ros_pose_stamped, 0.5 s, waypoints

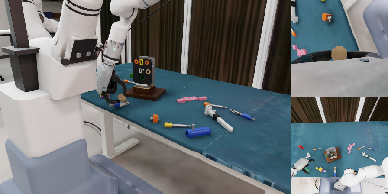R 211 -55 80, 47 -48 -74, -66 37 -65, 23, tips -9 99 119, -26 117 147, -24 69 86, -40 74 73, -55 78 62. L 316 233 154, -18 -47 -87, 93 -37 0, 99, tips -10 68 142, 0 158 149, 10 72 83, 28 75 80, 45 79 71. Camera -314 -648 377, 70 63 -35, 67 -74 0
right_pose: {position: {x: 0.2112, y: -0.0551, z: 0.0799}, orientation: {x: -0.444, y: 0.822, z: -0.343, w: 0.100}}
right_gripper: {position: 0.0231}
right_thumb: {thumb_x: -0.0089, thumb_y: 0.0986, thumb_z: 0.1187}
right_index: {index_x: -0.0256, index_y: 0.1173, index_z: 0.1475}
right_middle: {middle_x: -0.0239, middle_y: 0.0688, middle_z: 0.0860}
right_ring: {ring_x: -0.0395, ring_y: 0.0744, ring_z: 0.0734}
right_little: {little_x: -0.0553, little_y: 0.0775, little_z: 0.0620}
left_pose: {position: {x: 0.3159, y: 0.2335, z: 0.1542}, orientation: {x: 0.799, y: 0.542, z: -0.213, w: 0.147}}
left_gripper: {position: 0.0994}
left_thumb: {thumb_x: -0.0101, thumb_y: 0.0684, thumb_z: 0.1419}
left_index: {index_x: 0.0004, index_y: 0.1577, index_z: 0.1493}
left_middle: {middle_x: 0.0102, middle_y: 0.0724, middle_z: 0.0832}
left_ring: {ring_x: 0.0284, ring_y: 0.0752, ring_z: 0.0799}
left_little: {little_x: 0.0450, little_y: 0.0795, little_z: 0.0707}

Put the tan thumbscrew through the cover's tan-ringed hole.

right_pose: {position: {x: 0.3302, y: -0.0400, z: 0.0862}, orientation: {x: -0.400, y: 0.708, z: -0.519, w: 0.263}}
right_gripper: {position: 0.0000}
right_thumb: {thumb_x: -0.0089, thumb_y: 0.0986, thumb_z: 0.1188}
right_index: {index_x: -0.0256, index_y: 0.1171, index_z: 0.1474}
left_pose: {position: {x: 0.3158, y: 0.2333, z: 0.1543}, orientation: {x: 0.799, y: 0.542, z: -0.214, w: 0.147}}
left_gripper: {position: 0.1060}
left_thumb: {thumb_x: -0.0101, thumb_y: 0.0688, thumb_z: 0.1418}
left_index: {index_x: 0.0005, index_y: 0.1575, index_z: 0.1493}
